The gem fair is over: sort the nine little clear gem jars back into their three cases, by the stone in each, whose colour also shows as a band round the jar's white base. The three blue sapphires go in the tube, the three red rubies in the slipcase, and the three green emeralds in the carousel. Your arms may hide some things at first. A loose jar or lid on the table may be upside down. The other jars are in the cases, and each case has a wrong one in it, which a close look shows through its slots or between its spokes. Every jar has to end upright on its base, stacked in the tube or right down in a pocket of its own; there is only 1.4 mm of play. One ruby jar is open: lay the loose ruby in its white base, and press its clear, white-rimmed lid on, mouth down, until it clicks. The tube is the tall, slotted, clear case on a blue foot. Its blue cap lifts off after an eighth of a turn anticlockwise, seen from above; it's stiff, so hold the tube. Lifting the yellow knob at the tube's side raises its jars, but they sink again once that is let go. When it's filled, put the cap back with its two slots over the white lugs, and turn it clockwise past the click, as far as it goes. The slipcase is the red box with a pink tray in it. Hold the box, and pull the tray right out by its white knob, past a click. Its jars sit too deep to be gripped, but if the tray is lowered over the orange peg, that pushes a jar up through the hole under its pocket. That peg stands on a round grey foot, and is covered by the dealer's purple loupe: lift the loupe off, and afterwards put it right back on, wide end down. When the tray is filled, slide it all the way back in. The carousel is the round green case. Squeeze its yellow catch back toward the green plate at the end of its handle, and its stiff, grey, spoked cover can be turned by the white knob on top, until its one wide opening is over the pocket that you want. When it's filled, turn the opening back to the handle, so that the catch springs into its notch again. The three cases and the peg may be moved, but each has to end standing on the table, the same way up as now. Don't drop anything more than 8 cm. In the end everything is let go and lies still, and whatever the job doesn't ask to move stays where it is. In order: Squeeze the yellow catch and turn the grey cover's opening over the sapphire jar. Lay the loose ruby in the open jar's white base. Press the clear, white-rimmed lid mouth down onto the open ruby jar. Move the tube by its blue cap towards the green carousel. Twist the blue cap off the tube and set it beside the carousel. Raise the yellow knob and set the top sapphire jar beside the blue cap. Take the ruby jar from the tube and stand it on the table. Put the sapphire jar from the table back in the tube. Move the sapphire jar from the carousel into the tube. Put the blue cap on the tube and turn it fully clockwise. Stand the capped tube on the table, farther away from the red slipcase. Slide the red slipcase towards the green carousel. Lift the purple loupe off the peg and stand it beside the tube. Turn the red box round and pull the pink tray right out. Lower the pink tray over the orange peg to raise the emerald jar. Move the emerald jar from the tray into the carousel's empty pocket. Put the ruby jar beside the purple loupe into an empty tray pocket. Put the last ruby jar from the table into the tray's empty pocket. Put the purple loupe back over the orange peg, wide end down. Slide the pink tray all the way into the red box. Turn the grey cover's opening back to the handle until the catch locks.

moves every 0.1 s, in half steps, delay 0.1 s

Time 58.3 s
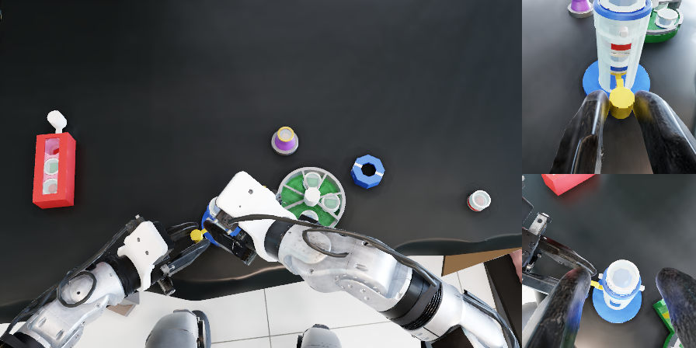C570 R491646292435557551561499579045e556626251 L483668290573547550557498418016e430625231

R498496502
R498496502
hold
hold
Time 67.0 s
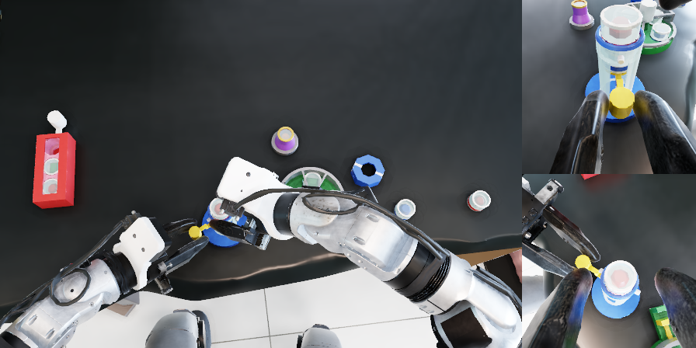C570 R489646293427561530539501592043e557620256 L483663289573547549557498418016e427622230

R495528509
R500524504
R498522502
R498514502
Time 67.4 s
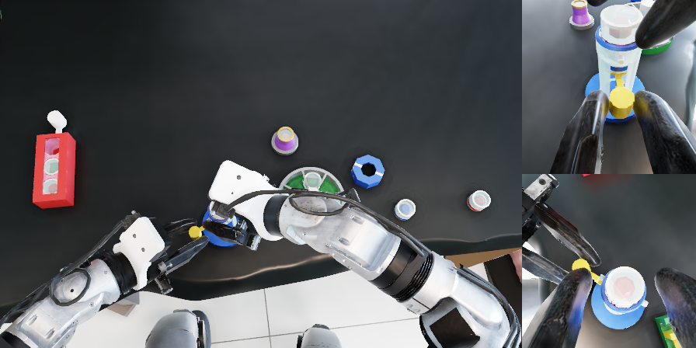C570 R488651294428562531540500592043e555621256 L483663289573547549557498418016e427622230

R498506502
R500502500500498500460
R500500500500498500460
R500500500500500500472
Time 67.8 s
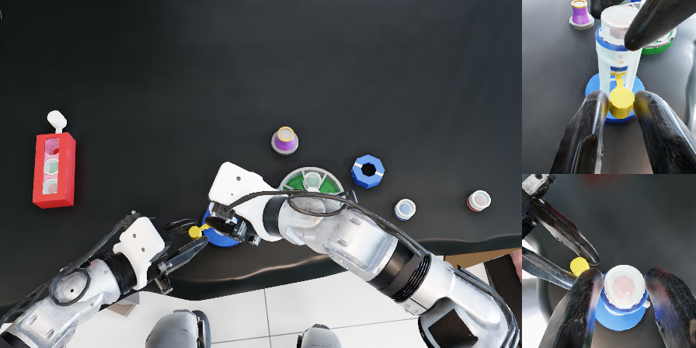C570 R488651294427562530539501592027e555622256 L483663289573547549557498418016e427622230

R500500500502500500473
R500500500502500500473
R500500500500500500473
R500488500
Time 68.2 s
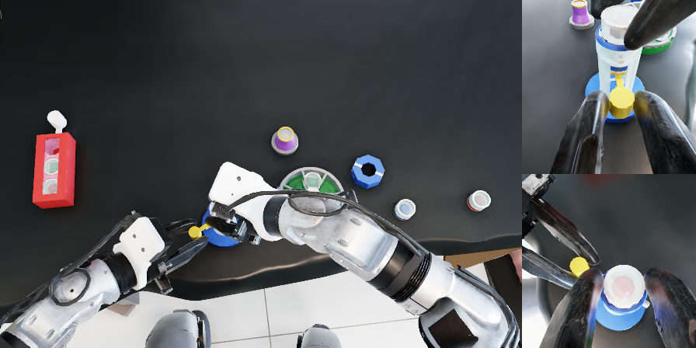C570 R488651294428562531539500592027e555621256 L483663289573547549557498418016e427622230

R500474500
R500462500
R500458500
R552474512500518500490
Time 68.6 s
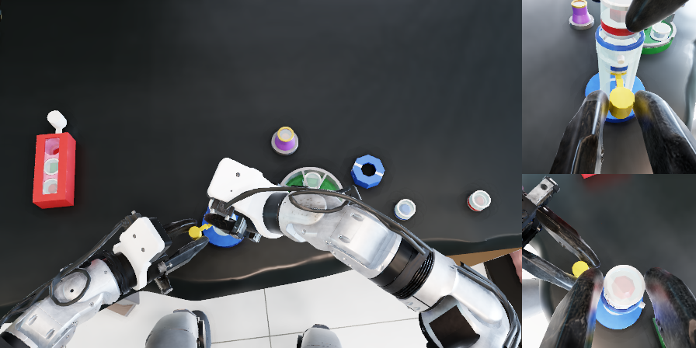C570 R488648294428562531539500592027e556621256 L483663289573547549557498418016e427622230

R606486526500538500490
R637492536500552502490
R635486536500552504490
R636484540502552504490
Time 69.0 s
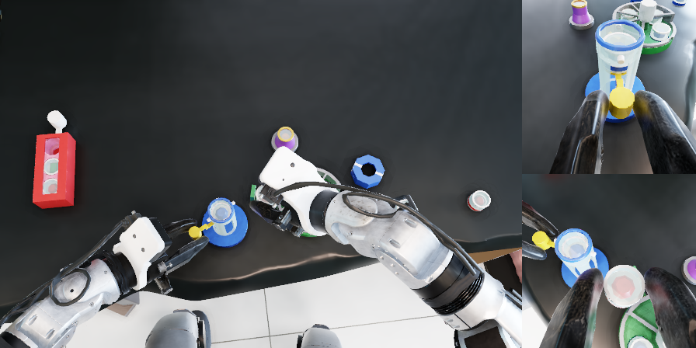C570 R510647299440564548563500578027e565619248 L483663289573547549557498418016e427622230

R638484542504552504490
R638492542504554504490
R642498544504556504490
R632524541502550504490
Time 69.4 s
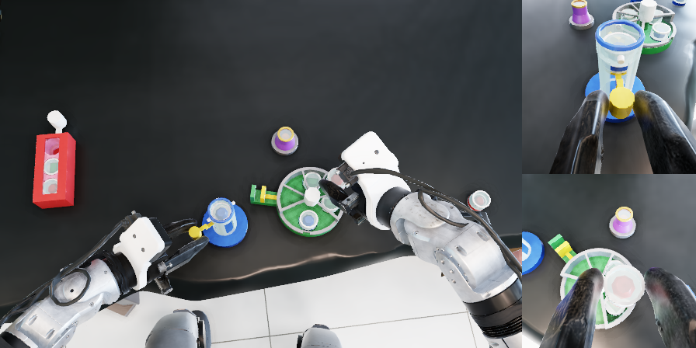C570 R534647305459564565584499554027e571618240 L483663289573547549557498418016e427622230

R625548536502546504490
R617578533504542500490
R610596531504538498490
R587582524504530498490
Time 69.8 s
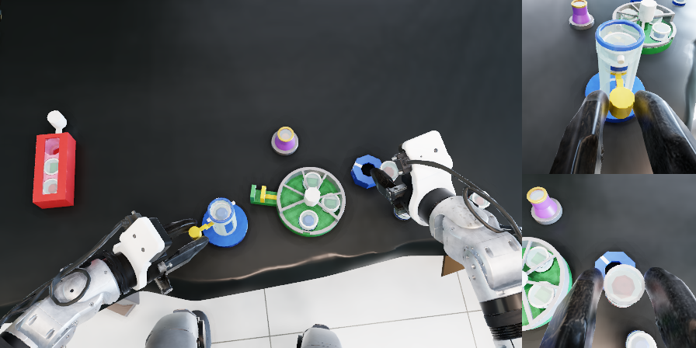C570 R552660311475562574595502530027e570621237 L483663289573547549557498418016e427622230

R570566512500522496490
R541536507502512496490
R523524503
R510516501
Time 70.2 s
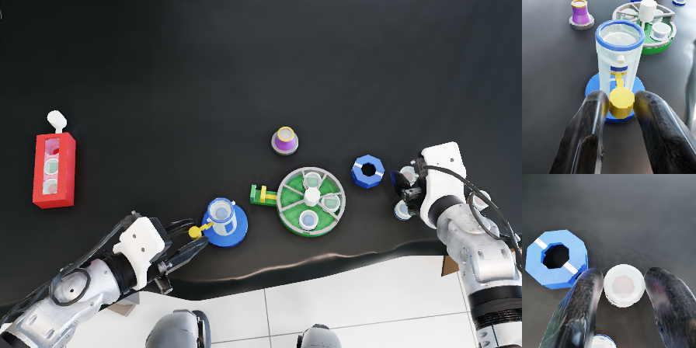C570 R560669312483563576598501521027e567624238 L483663289573547549557498418016e427622230

R508514501
R506508501
R506502501
R506502499
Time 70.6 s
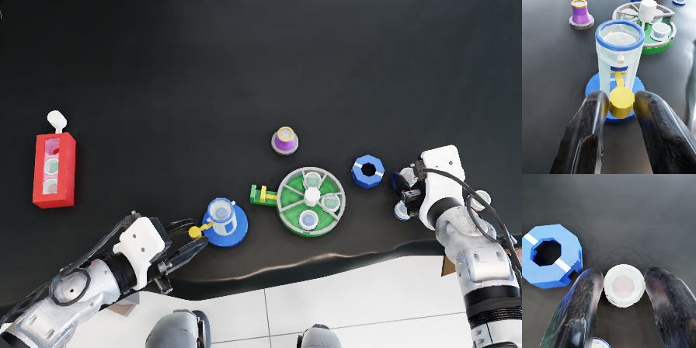C570 R560671313483562577598500521027e566625238 L483663289573547549557498418016e427622230

R504502500
R504502500
R504502498
R504502498
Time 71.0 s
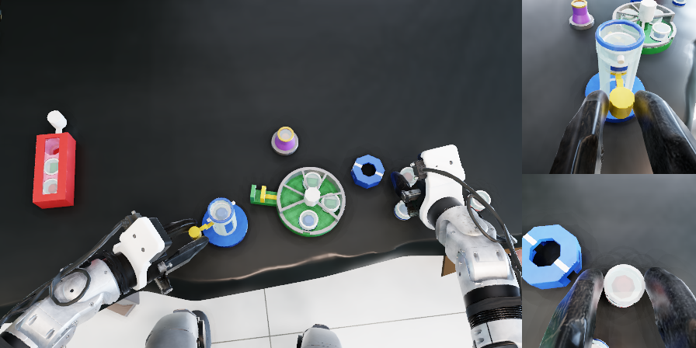C570 R561671313483562577598500521027e566625238 L483663289573547549557498418016e427622230

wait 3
R502502498498500500517
R502502498498500500517
R500502500500500500514
R498496504
R498496502
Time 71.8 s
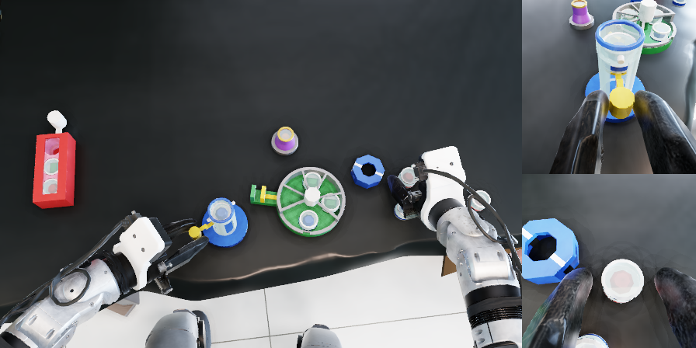C570 R561672312484563576598500521043e566625238 L483663289573547549557498418016e427622230

R498496502
R496498502
R500474496
R501450492
R488456433506500503500
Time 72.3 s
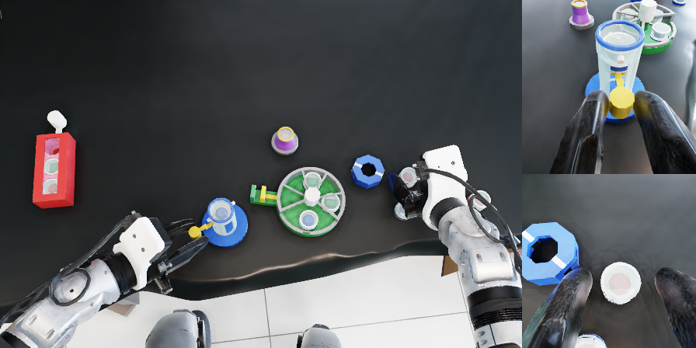C570 R562668312484563576598498522043e568624233 L483663289573547549557498418016e427622230

R471476376513500507500
R469478411515498508500
R476466481515498506500
R492474515510500503500
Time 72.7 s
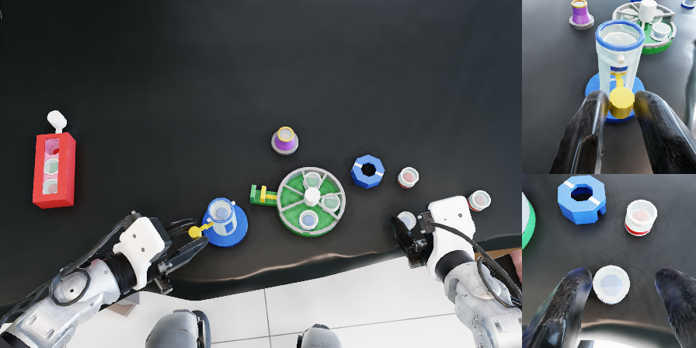C570 R559665296483559579598499522043e571622220 L483663289573547549557498418016e427622230

R498492504
hold
hold
hold
